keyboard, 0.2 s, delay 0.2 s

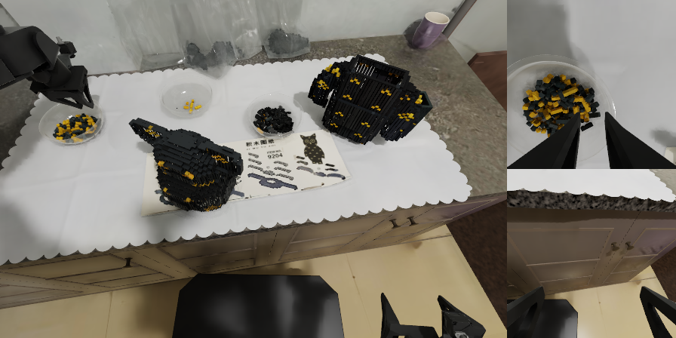R 311 503 -4, 13 52 85, 98 -17 -5, 99. L -431 421 435, -2 99 13, 99 1 11, 25. Base. Camera 502, 1 87 50, 100 -1 0

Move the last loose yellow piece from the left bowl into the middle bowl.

L> d2 f9 w3
